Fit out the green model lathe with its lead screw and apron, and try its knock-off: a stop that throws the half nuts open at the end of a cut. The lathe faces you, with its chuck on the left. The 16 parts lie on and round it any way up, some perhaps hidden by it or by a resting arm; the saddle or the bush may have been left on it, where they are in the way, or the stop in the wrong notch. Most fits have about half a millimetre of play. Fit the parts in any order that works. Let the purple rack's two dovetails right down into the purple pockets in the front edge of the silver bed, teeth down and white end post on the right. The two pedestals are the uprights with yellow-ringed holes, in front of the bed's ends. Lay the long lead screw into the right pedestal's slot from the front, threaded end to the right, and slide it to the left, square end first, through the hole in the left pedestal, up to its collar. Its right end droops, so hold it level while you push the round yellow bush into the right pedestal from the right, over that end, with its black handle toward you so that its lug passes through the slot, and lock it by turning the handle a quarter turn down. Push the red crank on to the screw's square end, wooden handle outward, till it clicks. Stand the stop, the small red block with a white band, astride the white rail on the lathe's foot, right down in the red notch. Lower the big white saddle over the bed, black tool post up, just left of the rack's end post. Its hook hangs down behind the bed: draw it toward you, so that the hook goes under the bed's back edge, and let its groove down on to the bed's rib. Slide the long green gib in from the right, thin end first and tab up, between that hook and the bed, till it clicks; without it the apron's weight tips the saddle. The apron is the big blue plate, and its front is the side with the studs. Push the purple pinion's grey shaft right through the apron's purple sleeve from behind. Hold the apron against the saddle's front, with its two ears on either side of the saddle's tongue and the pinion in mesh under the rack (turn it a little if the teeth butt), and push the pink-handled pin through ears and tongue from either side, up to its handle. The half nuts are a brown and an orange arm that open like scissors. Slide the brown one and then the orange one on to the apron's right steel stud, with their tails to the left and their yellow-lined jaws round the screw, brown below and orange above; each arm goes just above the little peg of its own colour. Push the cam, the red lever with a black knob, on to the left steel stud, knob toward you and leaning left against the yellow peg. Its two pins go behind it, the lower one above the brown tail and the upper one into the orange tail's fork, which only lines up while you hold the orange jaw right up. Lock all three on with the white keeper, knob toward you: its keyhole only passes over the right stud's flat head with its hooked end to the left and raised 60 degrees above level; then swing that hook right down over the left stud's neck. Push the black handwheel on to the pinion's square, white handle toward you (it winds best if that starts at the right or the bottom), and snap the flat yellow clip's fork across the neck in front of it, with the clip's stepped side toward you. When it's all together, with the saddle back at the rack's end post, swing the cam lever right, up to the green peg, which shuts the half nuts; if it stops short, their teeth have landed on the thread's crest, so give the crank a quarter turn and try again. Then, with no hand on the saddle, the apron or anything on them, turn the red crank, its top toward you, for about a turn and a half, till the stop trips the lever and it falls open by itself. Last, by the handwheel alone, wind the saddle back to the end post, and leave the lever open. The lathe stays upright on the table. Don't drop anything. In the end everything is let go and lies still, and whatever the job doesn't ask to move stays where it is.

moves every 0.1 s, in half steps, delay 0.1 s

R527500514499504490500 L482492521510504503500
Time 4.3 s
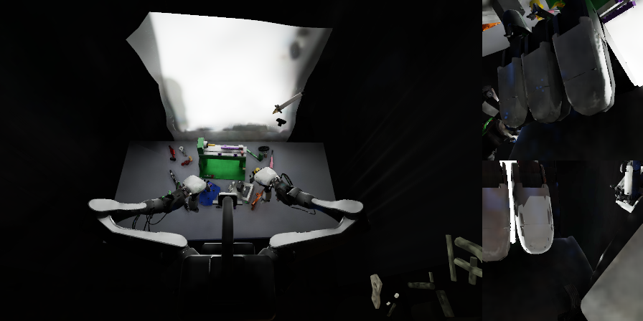C560 R528791378438574473546506411096 L461794367562572469544500590094

R554502530498506478500 L465486539517510507500
R565502539498508474500 L452484550523508510500
R573498538496510474500 L448482554523508510500
R576496528492510475500 L450482552523510510500
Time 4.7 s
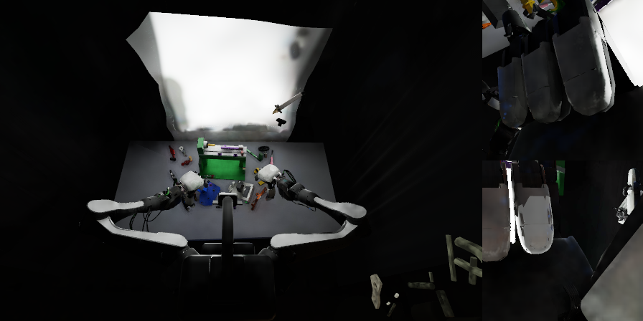C560 R538792383448581473543497410096 L456791375558578474551490585094

R576496526494508475500 L450484550523508512500
R579494516490508477500 L454484551521508510500
R580490508486508479500 L456484547521510508500
R580488504483510481500 L456484549521510508500
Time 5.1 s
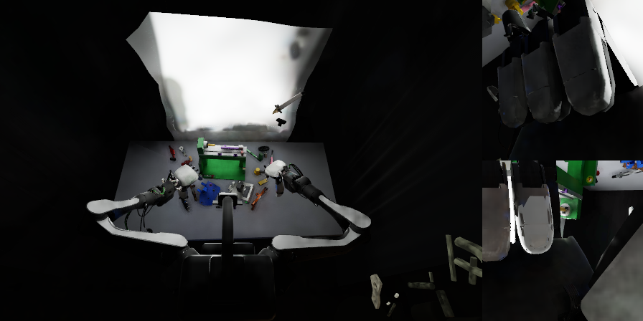C560 R552790386460587469537485409096 L447788384551584482558481579094

R581488494483506483500 L456484549521510510500
R579488484479504486500 L454484551523510510500
R578488478477506488500 L456484551521510508500
R573486468477502490500 L456484549521510508500
